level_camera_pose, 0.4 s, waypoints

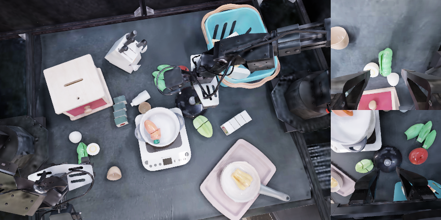R 96 622 209, -12 99 -9, -18 7 98, 44. L -254 633 3, -5 96 27, -99 -1 -17, 58. Camera 702, 0 97 25, 100 -1 0
R524655302488599491482507598044 L437658251495596527401499483058

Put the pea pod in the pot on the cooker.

L437671251494596527401499483059
